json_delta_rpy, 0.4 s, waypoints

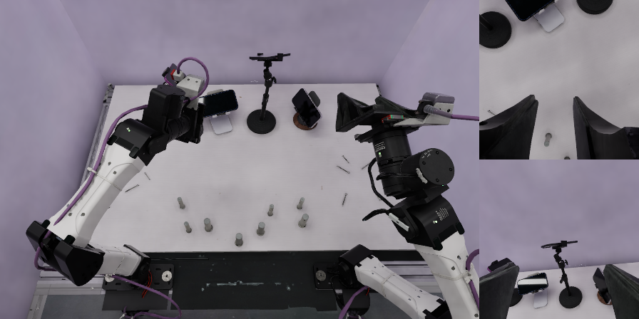R 240 -234 496, 96 10 28, 19 -93 -30, 87. L 327 132 296, 76 -29 -58, -35 -94 2, 36. Camera -183 13 960, 52 0 -85, 0 -100 0

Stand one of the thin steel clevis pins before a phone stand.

{"right": {"position": {"x": 0.0, "y": 0.0, "z": 0.1}}, "left": {"position": {"x": -33.4, "y": 25.2, "z": -120.6}, "rotation": {"roll": 16.1, "pitch": 23.3, "yaw": -5.6}, "grip": 0.40}}
